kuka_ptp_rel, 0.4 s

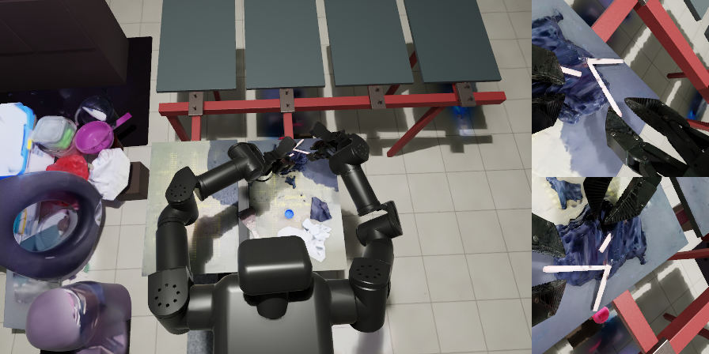R joints -40 -27 32 -76 14 48 65, 572 -207 86, 24 40 -89, 85 -52 0, 28. L joints -70 12 -89 -70 76 40 9, 540 -119 83, 37 -49 -79, -80 -61 0, 12. Camera 63 14 1337, 31 -2 -95, -4 -100 1

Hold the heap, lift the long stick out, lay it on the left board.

R: PTP_REL {A1 0.13, A2 0.60, A3 -0.02, A4 1.79, A5 -0.08, A6 -1.51, A7 -0.90}
R: GRIP(27.0)
L: PTP_REL {A1 0.42, A2 -0.09, A3 -0.34, A4 0.61, A5 -0.54, A6 -0.67, A7 -0.46}
L: GRIP(11.9)
